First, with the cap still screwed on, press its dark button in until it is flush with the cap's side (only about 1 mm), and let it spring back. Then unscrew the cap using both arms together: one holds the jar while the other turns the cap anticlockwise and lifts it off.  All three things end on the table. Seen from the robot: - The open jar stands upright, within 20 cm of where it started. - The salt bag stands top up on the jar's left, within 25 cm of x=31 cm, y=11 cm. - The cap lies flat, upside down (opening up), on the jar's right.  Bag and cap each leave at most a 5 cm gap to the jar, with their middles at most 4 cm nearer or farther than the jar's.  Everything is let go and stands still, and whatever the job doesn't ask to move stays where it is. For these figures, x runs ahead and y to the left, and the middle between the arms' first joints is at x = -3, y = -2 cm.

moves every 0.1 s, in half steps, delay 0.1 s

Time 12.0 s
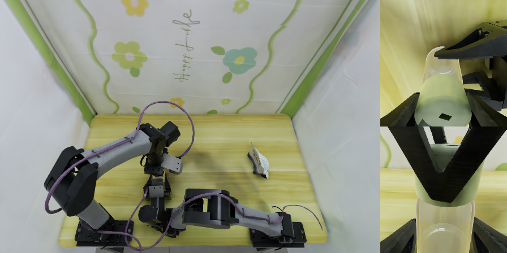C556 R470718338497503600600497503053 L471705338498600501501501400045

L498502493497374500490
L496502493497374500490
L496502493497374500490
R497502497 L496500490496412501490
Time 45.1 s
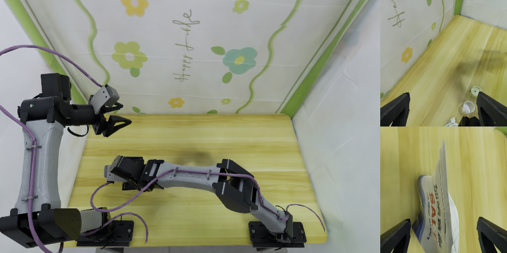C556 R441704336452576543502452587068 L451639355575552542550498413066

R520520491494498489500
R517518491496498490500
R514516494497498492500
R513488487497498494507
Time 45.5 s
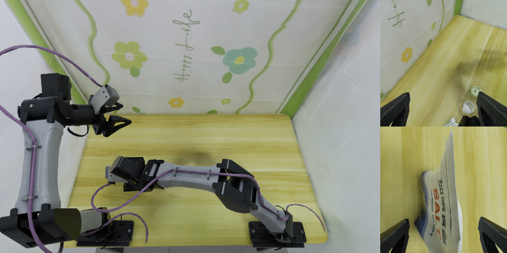C556 R443707335455579542500453588070 L451639355575552542550498413066

R511458480500500497507
R509424473
R507394470
R497404475503500508500
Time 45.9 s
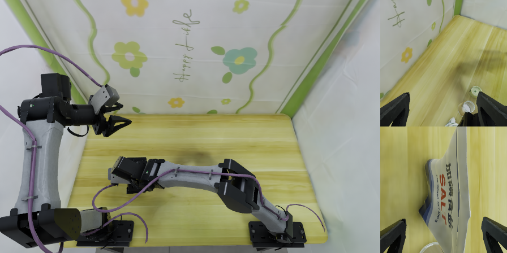C556 R446703332458581540498455589075 L451639355575552542550498413066

R495430485503502508500
R497466494
R497486500
R494486500
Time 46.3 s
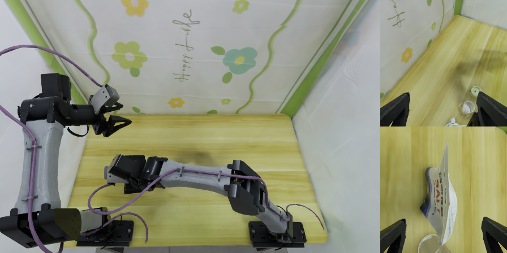C556 R446696330456581540498455589075 L451639355575552542550498413066

R490484502
R490486502
R492490500
R496500499
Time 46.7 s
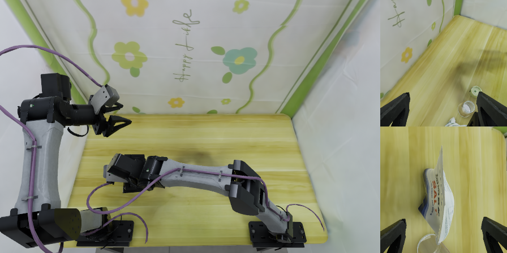C556 R445693331456579542500454589075 L451639355575552542550498413066

R497502497
hold
hold
hold
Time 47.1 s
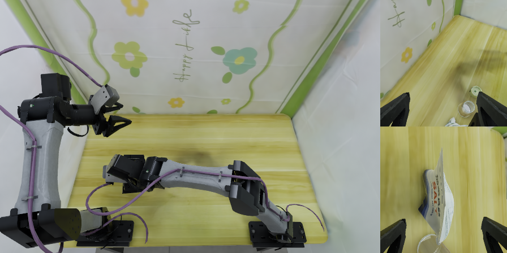C556 R445693330456579542500453588075 L451639355575552542550498413066

hold
hold
hold
hold
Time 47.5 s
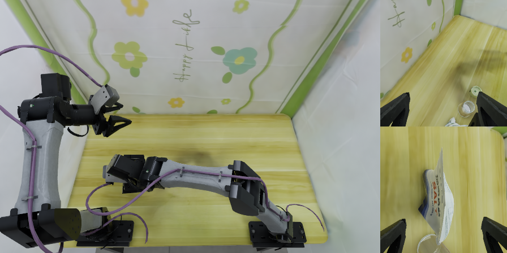C556 R445693330456579542500453588075 L451639355575552542550498413066

hold
hold
hold
hold
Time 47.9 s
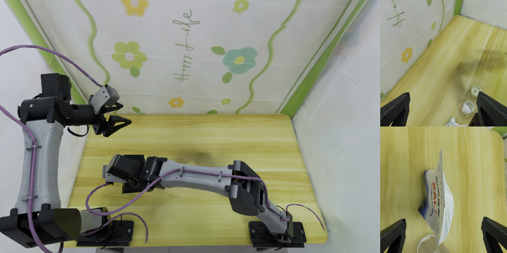C556 R445693330455579542500453588075 L451639355575552542550498413066

hold
R500504500
hold
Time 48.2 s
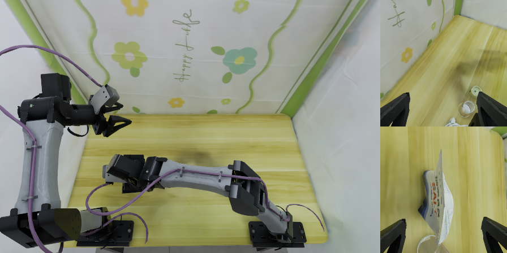C556 R445693330455579542500453588075 L451639355575552542550498413066

hold
hold
R501504501
R501504501
done
